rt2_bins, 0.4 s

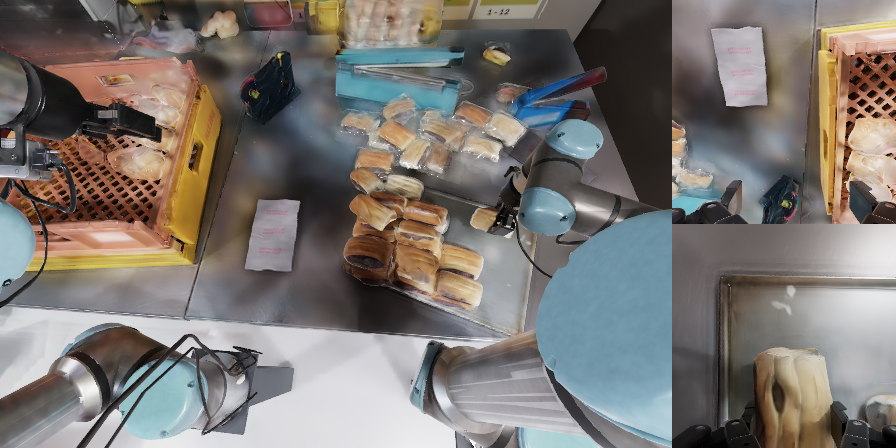R 445 -349 55, 0 1 -100, -96 30 0, 60. L 374 368 418, 47 0 -88, 0 100 0, 87. Camera 72 -3 757, 43 8 -90, 9 -99 -5

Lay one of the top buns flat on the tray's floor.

0 128 129 124 128 128 128 196 128 128 128 128 128 128 1
